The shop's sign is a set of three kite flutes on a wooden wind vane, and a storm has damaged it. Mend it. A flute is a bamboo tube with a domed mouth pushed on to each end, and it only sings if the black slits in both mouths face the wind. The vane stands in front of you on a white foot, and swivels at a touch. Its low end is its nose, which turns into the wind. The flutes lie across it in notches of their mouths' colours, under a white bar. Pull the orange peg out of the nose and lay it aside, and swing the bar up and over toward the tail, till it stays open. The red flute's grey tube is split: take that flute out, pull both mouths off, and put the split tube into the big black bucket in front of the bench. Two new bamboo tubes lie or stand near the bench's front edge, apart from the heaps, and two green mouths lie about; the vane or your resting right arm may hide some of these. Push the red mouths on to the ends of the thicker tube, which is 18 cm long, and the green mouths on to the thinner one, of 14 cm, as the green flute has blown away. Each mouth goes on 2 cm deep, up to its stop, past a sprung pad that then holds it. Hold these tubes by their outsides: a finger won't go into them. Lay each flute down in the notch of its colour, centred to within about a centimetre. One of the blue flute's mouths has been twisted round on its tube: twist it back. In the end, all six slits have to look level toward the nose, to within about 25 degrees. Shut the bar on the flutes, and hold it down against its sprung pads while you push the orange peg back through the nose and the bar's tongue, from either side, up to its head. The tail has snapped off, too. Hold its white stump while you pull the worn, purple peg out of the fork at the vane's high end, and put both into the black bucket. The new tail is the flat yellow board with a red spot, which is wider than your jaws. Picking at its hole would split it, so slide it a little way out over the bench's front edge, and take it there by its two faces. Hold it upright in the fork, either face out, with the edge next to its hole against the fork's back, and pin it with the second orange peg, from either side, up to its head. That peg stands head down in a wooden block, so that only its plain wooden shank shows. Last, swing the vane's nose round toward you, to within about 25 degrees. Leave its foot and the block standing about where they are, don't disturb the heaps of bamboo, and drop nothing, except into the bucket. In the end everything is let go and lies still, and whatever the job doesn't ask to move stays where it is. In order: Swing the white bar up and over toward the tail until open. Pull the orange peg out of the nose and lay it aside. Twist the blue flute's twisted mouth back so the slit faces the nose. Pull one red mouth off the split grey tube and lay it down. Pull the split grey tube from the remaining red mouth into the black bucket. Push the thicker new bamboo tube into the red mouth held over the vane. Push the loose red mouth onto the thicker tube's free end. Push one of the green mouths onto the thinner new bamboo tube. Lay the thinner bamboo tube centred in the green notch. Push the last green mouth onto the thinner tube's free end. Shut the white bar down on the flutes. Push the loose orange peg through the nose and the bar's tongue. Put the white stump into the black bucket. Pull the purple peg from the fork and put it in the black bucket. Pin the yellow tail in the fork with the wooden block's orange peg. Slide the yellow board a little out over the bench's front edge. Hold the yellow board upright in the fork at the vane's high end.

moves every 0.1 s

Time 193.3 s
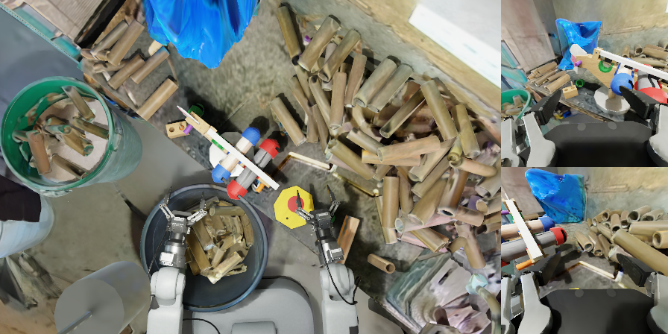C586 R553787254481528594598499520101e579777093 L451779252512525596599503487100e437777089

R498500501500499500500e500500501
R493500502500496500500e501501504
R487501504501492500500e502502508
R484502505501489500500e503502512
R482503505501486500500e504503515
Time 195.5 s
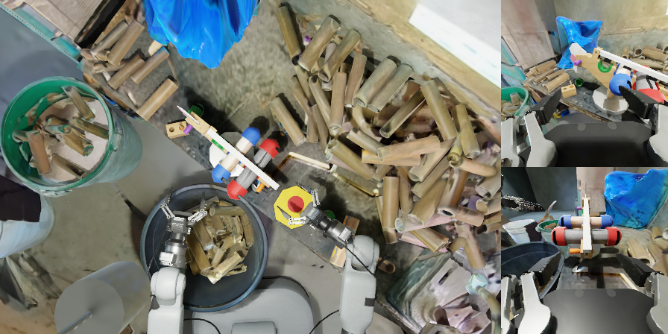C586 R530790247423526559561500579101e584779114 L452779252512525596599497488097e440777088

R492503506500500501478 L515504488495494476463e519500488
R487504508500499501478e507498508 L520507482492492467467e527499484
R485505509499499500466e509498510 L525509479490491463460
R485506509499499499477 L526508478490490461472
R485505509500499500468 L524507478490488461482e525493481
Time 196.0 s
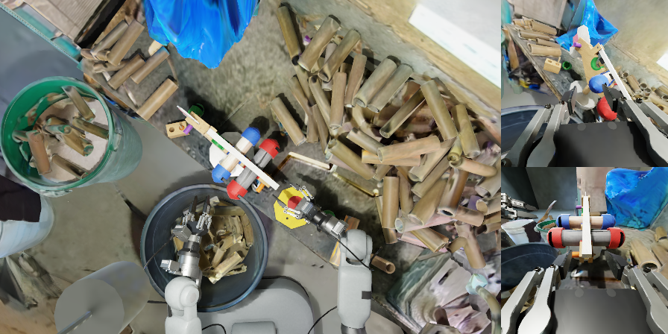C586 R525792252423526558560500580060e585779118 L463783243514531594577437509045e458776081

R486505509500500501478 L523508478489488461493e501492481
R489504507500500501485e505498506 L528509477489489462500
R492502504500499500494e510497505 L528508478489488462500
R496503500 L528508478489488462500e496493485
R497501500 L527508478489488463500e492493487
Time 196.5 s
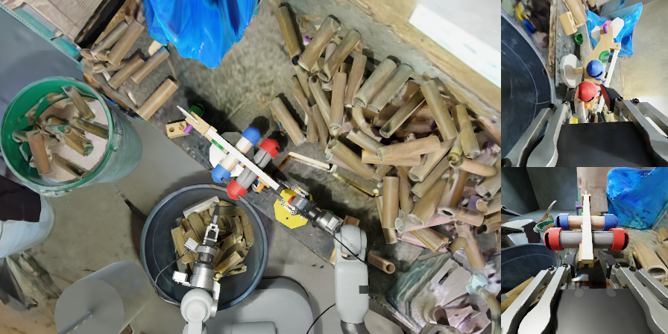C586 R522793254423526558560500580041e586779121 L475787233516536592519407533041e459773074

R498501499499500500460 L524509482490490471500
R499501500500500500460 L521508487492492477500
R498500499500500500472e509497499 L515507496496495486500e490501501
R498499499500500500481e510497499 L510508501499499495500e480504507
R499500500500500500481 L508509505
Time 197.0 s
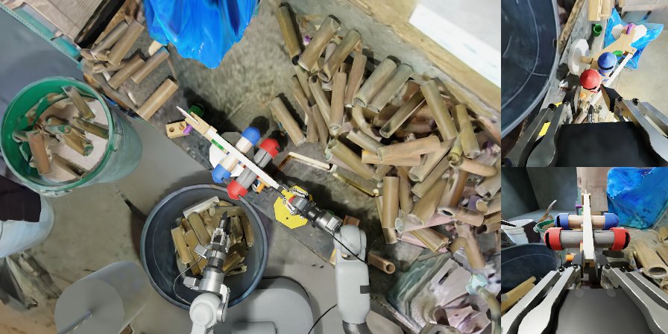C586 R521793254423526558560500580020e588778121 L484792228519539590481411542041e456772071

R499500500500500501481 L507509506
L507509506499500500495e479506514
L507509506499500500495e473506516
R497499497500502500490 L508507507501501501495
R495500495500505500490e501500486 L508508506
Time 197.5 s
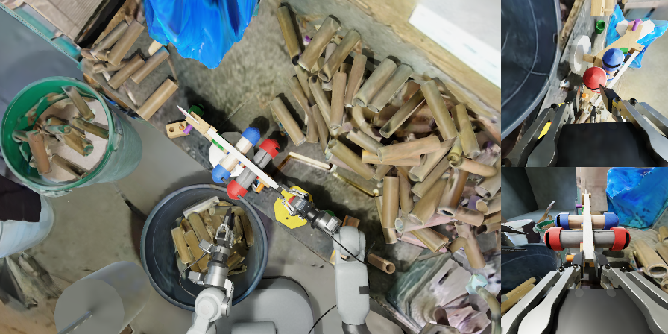C586 R521794254423526559561500579020e588778120 L487796232519539590481412543036e449774077

R489499490500509500490e494501473 L506509506e480504515
R486499486500512500490 L505508506e473504519
R481499483500515500490 L505505505
R479499482500516501490 L505504503
R477499482500516501490e484496463 L502502502e480500512
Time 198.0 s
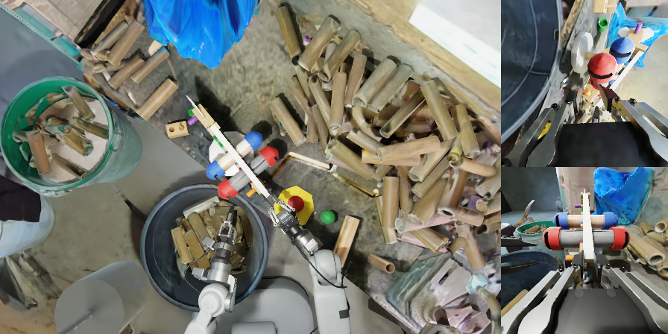C586 R513794246441526576579500561021e576779101 L489799234519539590481412543035e442776082

R476500483500516501490e490494469 Le474500514
R476500484500514500490
R477500486500513500490
R483501490500509501490e494498490
R488501493500506501490e510499499 Le487499507
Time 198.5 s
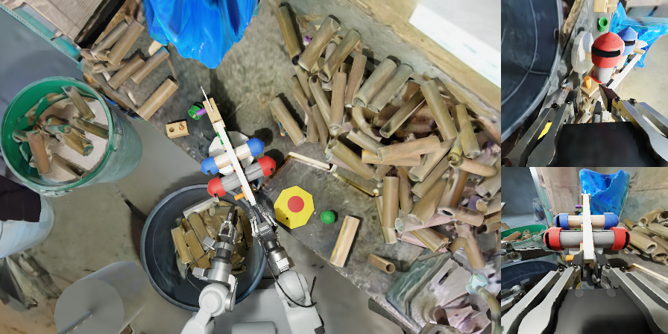C586 R503794240459526588591501542020e569778090 L489799234519539590481412543035e437776085

R495502496 Le487499507
R498502498
R501502499
R501502499
R501502499
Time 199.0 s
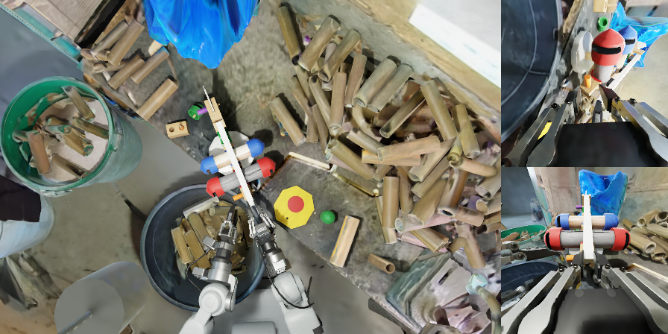C586 R502793240461525589592500540020e571778090 L489799234519539590481411543035e434775087

R501502500
hold
hold
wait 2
R500502500 L500501502
R500504500 L501502504
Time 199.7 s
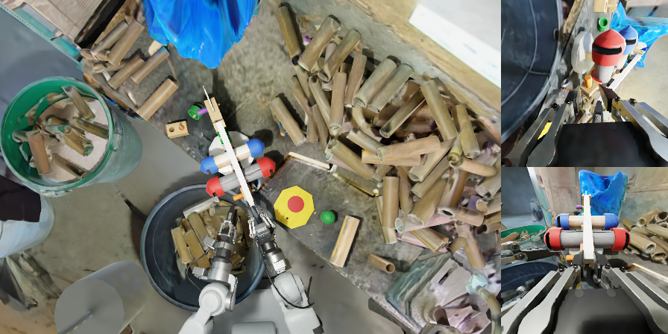C586 R502793240461525589592500540020e572778091 L489800235519539590481411543035e433776088

R500505500e521500511 L502504508
R500506501e527500514 L503505512
R500505500 L504506515e499504517
R500505500 L504507516e498504519
R500505500e515499510 L504507515
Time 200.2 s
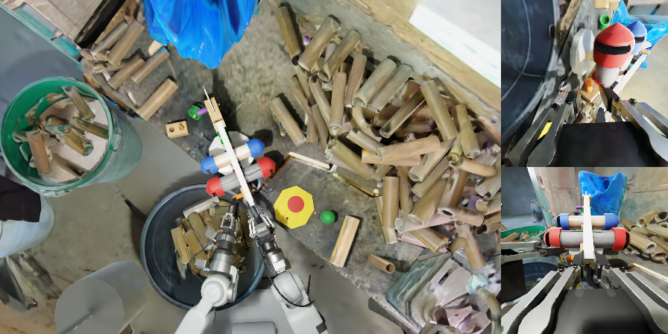C586 R502794240461524589592500540020e578778094 L490803241519539590481411543035e434777094

R500505500e519499512 L503507514
R500505500 L503505510
R500505500 L502503506
R500505500 L502501503e496500506
R500505500e507499505 L502499501e495500505
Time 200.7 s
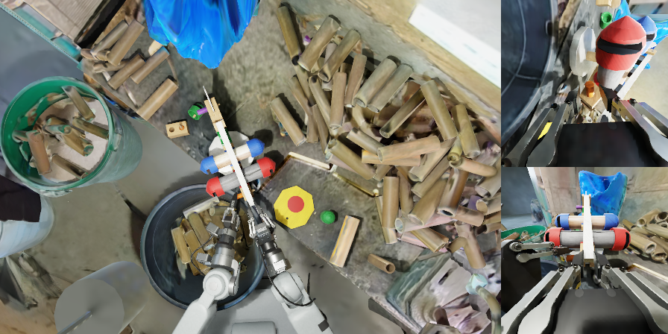C586 R502794240461524589592500540020e582777097 L491805245519539590481412543035e434778098

R501505500e507499505 L501499500500501501465
R500505500 L500500500500501500465
R500505500 L500499500500500500477
R500505500 L500500500500500500484
R501505500 L500500500500500500484
R501505500 L500500500500500500484
R500505500
R500505500
R500505500
R500505500
R501505500
R501505500
R500505500
R500505500
R501505499 L498500499
R501505499 L495501499
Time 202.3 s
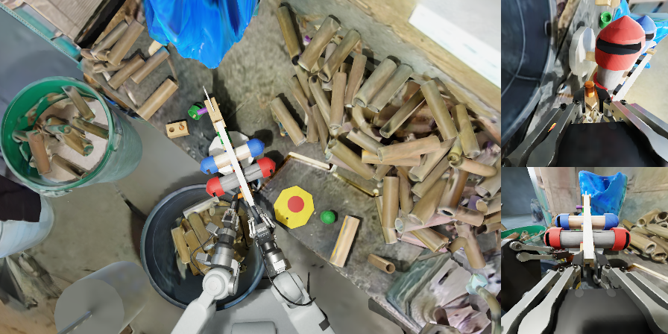C586 R502794240461524589592500540020e585777098 L491804245519539590482411543017e433778098

R501505499 L493501498
R501504499e511498506 L491500497
R500504499e512498508 L492500497
R500504499 L493501497
R501504499 L492501497
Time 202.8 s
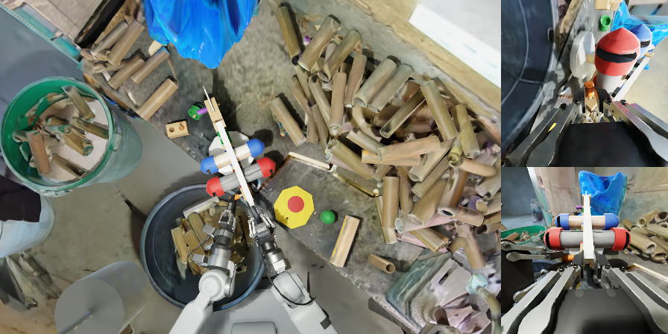C586 R502794240461524589592500540020e587777100 L488804244519539590482411543017e431777097

R501504499 L493500498
R501504499 L493500498
R501504499e507499505 L492500497
R501504499e508498506 L492500497
R500500500 L500500500
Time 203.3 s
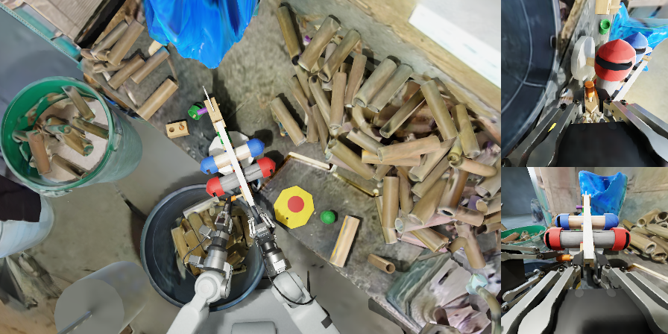C586 R502794240461524589592500540020e589776101 L485804242519540590482412543017e429776095

L500500500
hold
hold
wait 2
L497500499
L495501499
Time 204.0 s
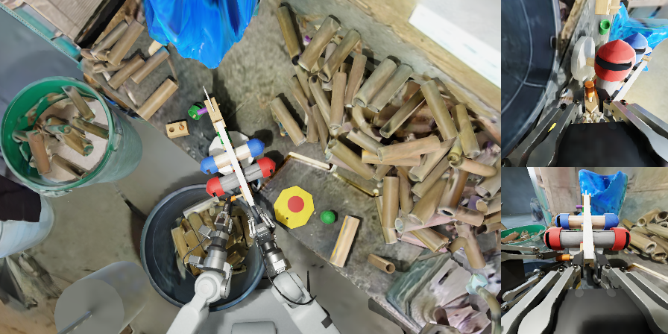C586 R502794240461525589592500540020e589776102 L485804242519539590482412543017e429776095

L493501498
L492500498
L493500498
L494500498
L493500497
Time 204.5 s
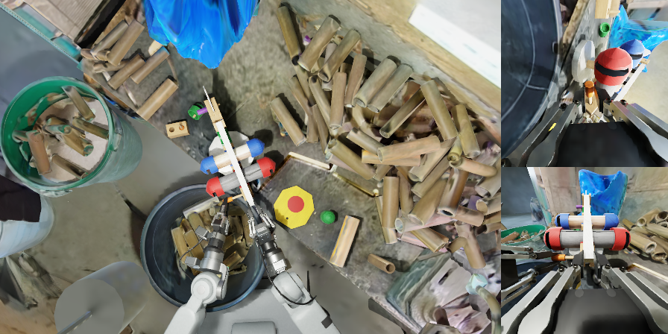C586 R502794240461525589592500540020e589776102 L482805241519540590482412543017e427775093

L494500498
L495500498
L494500497
L495500497
L495500498
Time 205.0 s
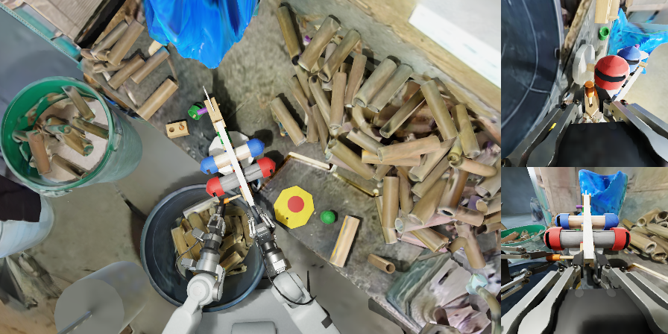C586 R502794240461525589592500540020e589776102 L479805240519540590482411543017e425774091

L496500498
L496500498
hold
hold
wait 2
R500496499501500501490 L494497498500501503490
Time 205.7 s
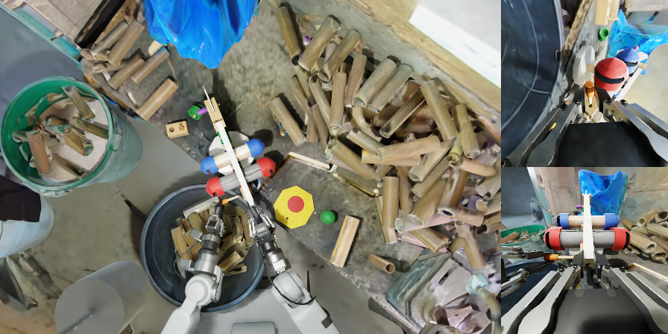C586 R502794240461525589592500540020e589776102 L478805239519540590482411543017e423773090

R501493498 L488495495501502506490
R501482496502500501504 L476489491502504512490
R502474494503500501500 L467486486503506516490
R502460494504500502506 L459482490504508520490
R502450494505500503500 L457482494503509523490
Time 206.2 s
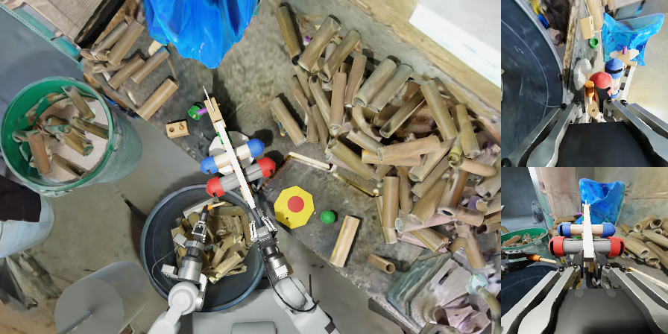C586 R503784237461523589592499540020e591775100 L463799234517541589511409540017e407763089

R500438498508500504500 L457482506504509525490e462473507
R499431501509500504500 L460484516504509525490e469477514
R497428506509500505500 L465489528504508524490
R496425511509500505500 L468490538504508523490
R494428516509500505500 L473494544503508521490
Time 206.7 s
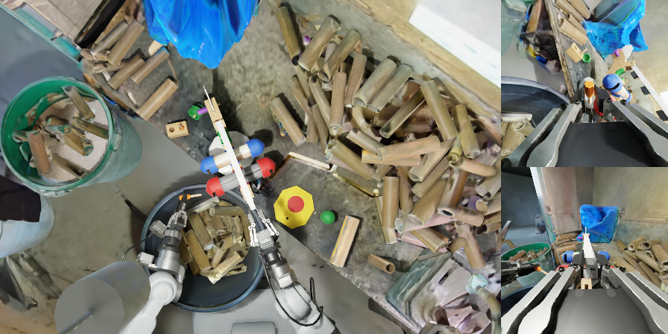C586 R502755239460511591592500540020e589777105 L445792246514543589555422529017e392753098

R492429520510500505500 L473495547503508521490
R489433524510501504500 L474495548502507521490
R487437527510502504500 L474496548502507521490e499500538
R484443532510503504500e480503557 L476495549503508521490e502501537
R481448535509503504500e483498562 L477497549502507520490
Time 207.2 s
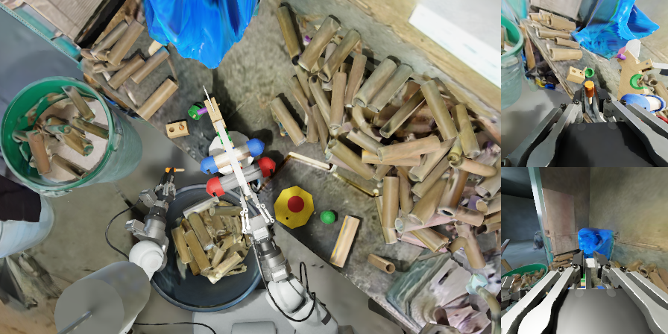C586 R497726253464495593593500536021e578780127 L433790269511545588584448516017e390752118

R479453539508503503500 L480499549502507520490
R478458542508503503500 L482500550502508521490
R479465546507503502500e480485558 L487506550501508521490
R481469550505504502500e485479560 L491508551501508520490
R482475554503504500500 L498511547501508518490
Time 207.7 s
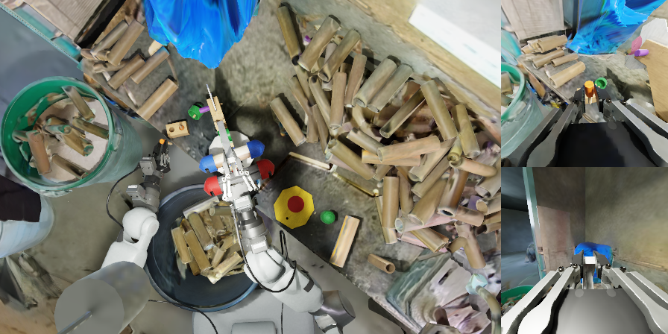C586 R487708272470483594595500530021e568775153 L427792291508547588598480502017e392750137

R483480556501504500500 L499513544501507518490
R485487558500504500500 L501512533500505513490e518500530
R488491560499504500500e487467547 L501508523500503508490e514501521
R489497559497503499500e494464545 L498503511500501504490
R490501556497502498500 L498500504
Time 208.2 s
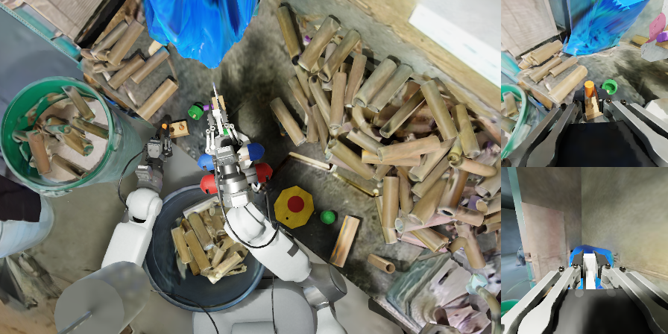C586 R479700300476483596597500525020e557760176 L426796305506548588600500493017e399749150

R492505546497501499500
R494506537e498475523
R495506528498500500500e504477520
R496506522
R497504515499500499500
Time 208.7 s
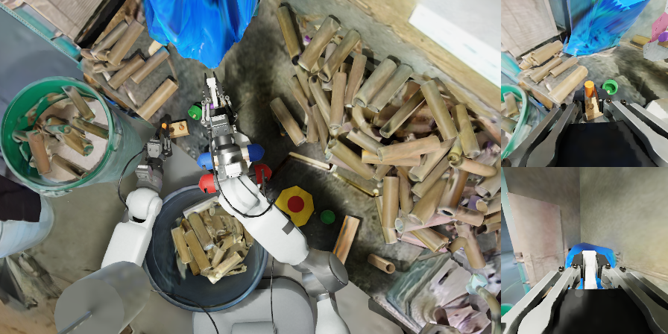C586 R476702317476487596597500524021e555749187 L426796305506548588600500493017e399749150

R497503510e506486511
R497502505e508489508
R497501501
R497501499
R498501499
R497501499
R497501499
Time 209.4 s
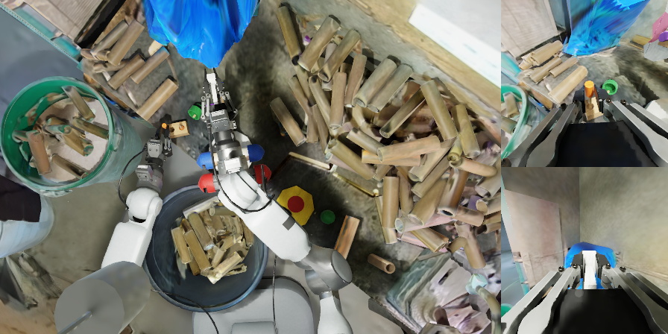C586 R475702320477488597597500523021e556745189 L426796305506548588600500493017e399749150

R498501499
R498501500
hold
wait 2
L500504500
L500508501
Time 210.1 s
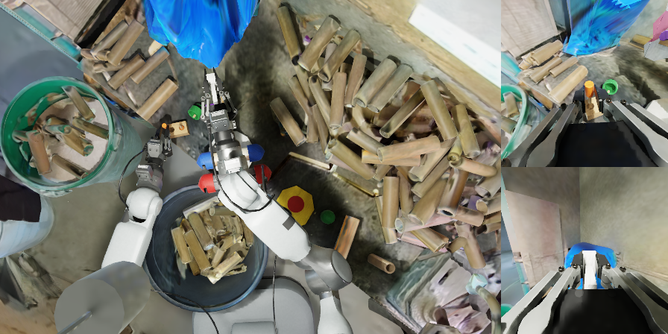C586 R475702320477488596597500524021e557745189 L426797305506548588600500493017e399750151

R499500499499500500522e510490507 L501513500
R499500499499500500522e513487509 L500517500
R499494499502500499516 L500519499
R499493499 L499521498
R500498500 L499520498
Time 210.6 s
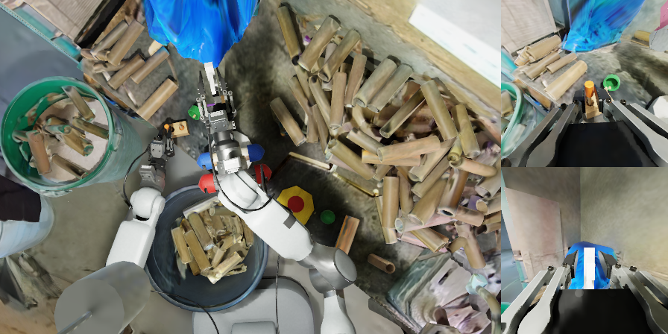C586 R475703320476488596597500524041e560743191 L427804306506547588600500493017e401751151

Re513485509 L499519498
R502500495e517486508 L499516499
R502499490 L500514499
R502503480 L500509499
R504506473 L500505499
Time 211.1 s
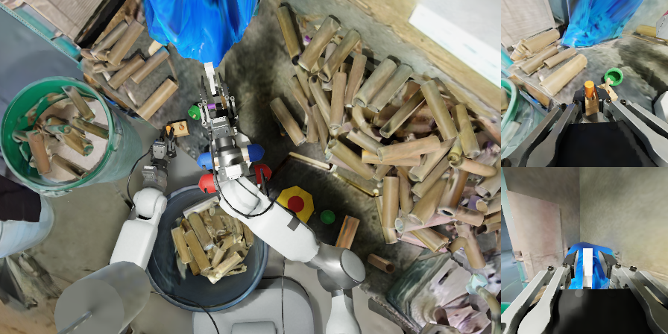C586 R477703315477488597597500523041e565742191 L426810305506548588600500493017e403753152

R506507468e525505494 L500502499500500500516
R506507466e526504494 L500501499500500500516
R511507468500500500500 L500501499500500500513
R515510471
R522512477499502501511
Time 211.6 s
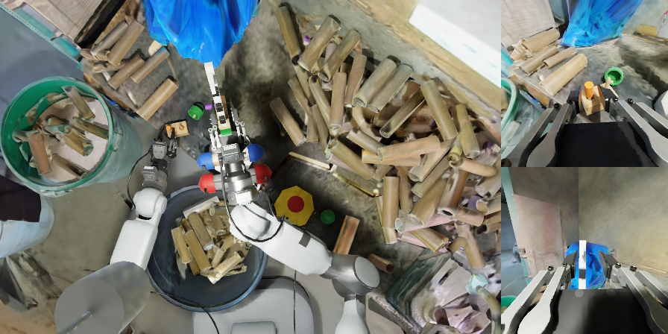C586 R484705300478487597598500522043e577746186 L426810305506548588600500494031e403753152

R528513480498503501511
R529513481498502500514 L500495500
R532512482499503500509 L500490500
R531513483499503501512 L498478497501499499500
R530514482499503501508 L495468495
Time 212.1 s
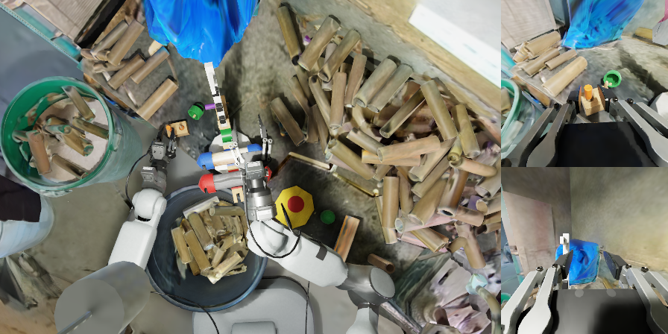C586 R500710292484488598599499516062e589751178 L426805304505548588600500494031e402753150

R531513482499503501511 L499461484499496492506
R530513482499502501508 L504459474497492486506
R529512483499502501512 L518459464495486476518e501518469
R528512484498503501508 L529461457494481468515e515530469
R520510488498502501506 L537462454495478464510
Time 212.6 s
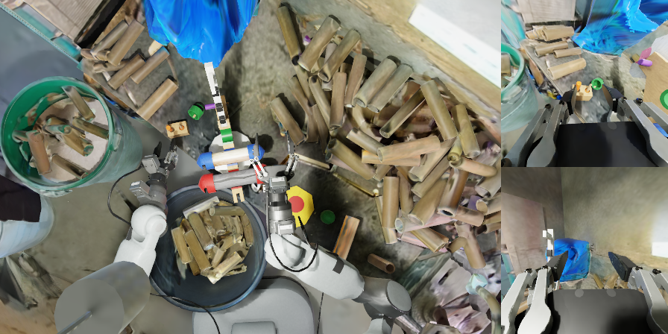C586 R515713285490487599599499510078e600753170 L432788288502554584590462522048e403759138

R513509492e509504488 L538464454494477464500
R506507496e504503493 L542468457494475463500
R502507498 L545473460494474463500
R499505499 L553483462494473463505
R500505500 L556489466495472464505
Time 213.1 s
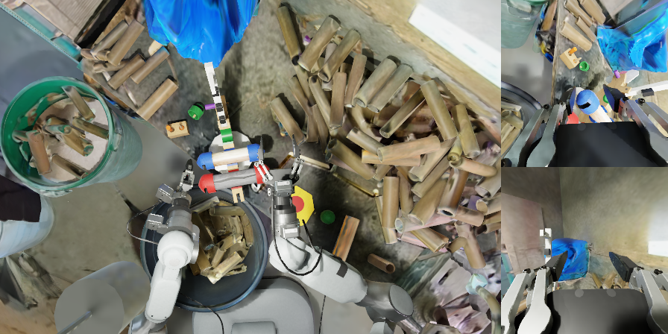C586 R518714283490487599599500510079e602754167 L454778267500562578528425560052e429775133

R499505500 L556498475495476469511
R500505500 L551504482495480474509e543507502
R499504500 L538510497497487483506e516500508
R499502500 L527512510499494492500
L515512513499498498500
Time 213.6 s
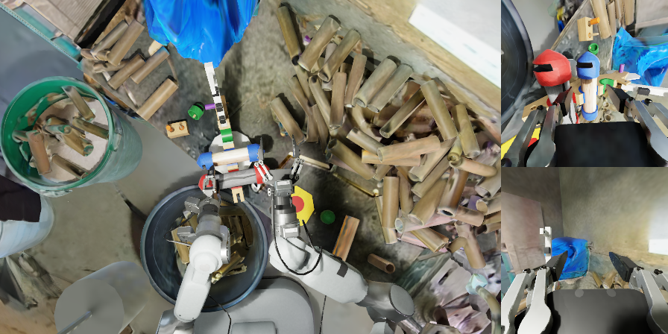C586 R518715283490489599599500510079e603754167 L474782263501566575485426565061e447779135

L509509511e487495512
L502504507e482495510
L498501503
hold
hold
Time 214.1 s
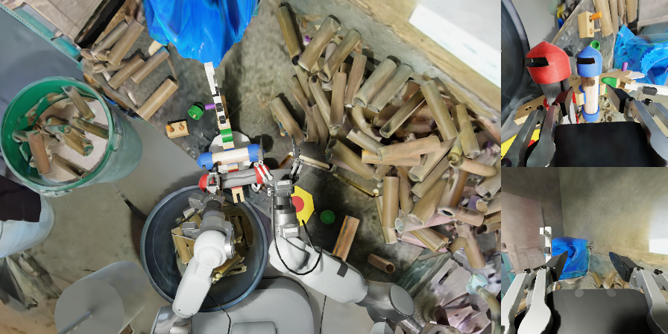C586 R518715283490489599599501510079e602754167 L475784265501566575485426565061e444778138

hold
R499502501e499501500
R495509503498498501500e498503498
R489518505495495502500e496506496
R484526507493493504500e494509494
R481533509491491506500e492512492
R478540509490489508500e490514490
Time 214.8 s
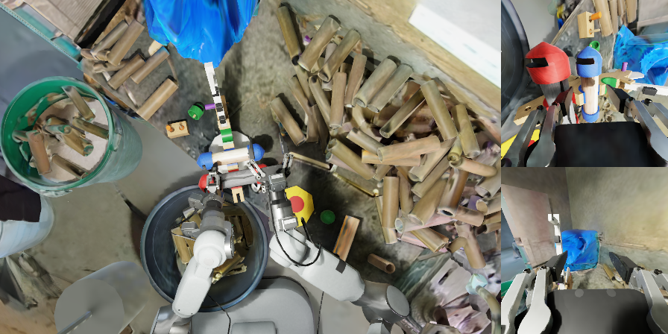C586 R510725285479497598598507521079e600757165 L475783265501566575485426565061e444778138

R477543507489488510500e489516488
R474546504488487512500e487517486
R474545501488487514500e486518484
R475544498488486516500e485519482
R478540495488486519500e484519480
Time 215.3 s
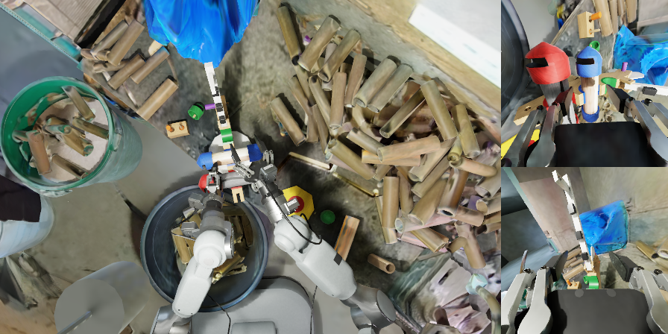C586 R493747285450509586581539543079e593766157 L475783265501566575485426565061e444778138

R483535493489488522500e484519478
R489530491490489523500e483518476
R495526489492490525500e483518475
R504520489493493526500e483516474
R513518490494495526500e483515473
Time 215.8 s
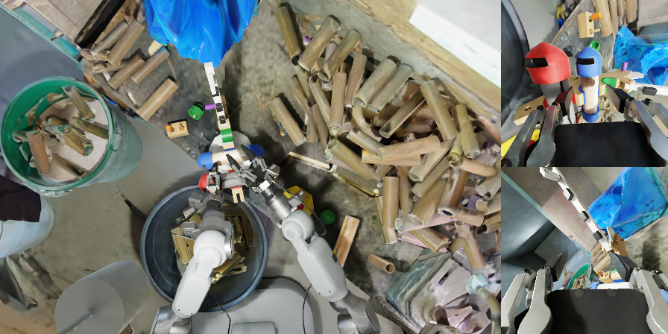C586 R489757278433493574545575549079e586774145 L475783265501566575485426565061e444778138

R522513490497497527500e483514473
R531513491498500526500e483512473
R537515490498502525500e484510473
R542514490499504523500e485509475
R545515489500505521500e486507476
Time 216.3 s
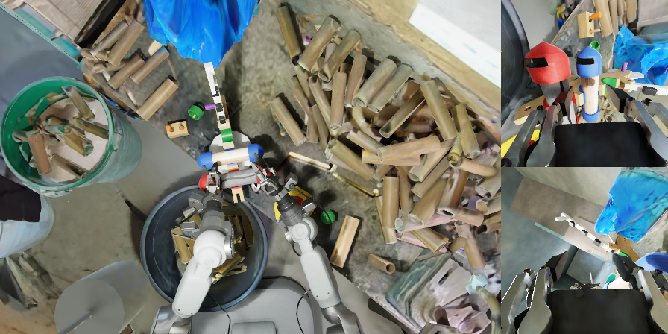C586 R505761272443464574507588548079e578780132 L475783265501566575485426565061e444778138

R545515488501506519500e487506478
R544517488501507516500e488505480
R539516487501507513500e490503483
R533514489500506510500e492502486
R524511491500504507500e494502490
